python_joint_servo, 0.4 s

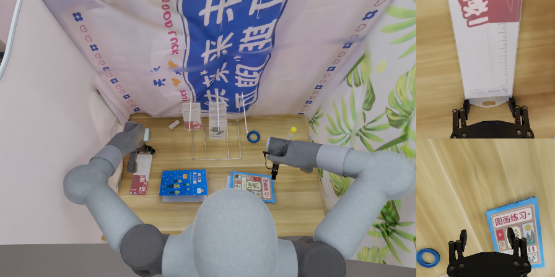R joints 109 35 -137 -103 -114 -60 -27, 359 -236 119, -5 -20 -98, -97 26 0, 71. L joints -76 47 114 -56 69 -56 -7, 452 413 11, 2 0 -100, 3 100 0, 68. Camera 35 54 1211, 39 2 -92, 5 -100 -1
right.servo_j([1.901, 0.611, -2.392, -1.801, -1.998, -1.046, -0.470])
right.gripper.move(0.071)
left.servo_j([-1.329, 0.817, 1.994, -0.973, 1.199, -0.969, -0.120])
left.gripper.move(0.068)

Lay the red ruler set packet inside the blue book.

left.servo_j([-1.389, 0.869, 1.982, -1.061, 1.151, -1.013, -0.199])
left.gripper.move(0.054)
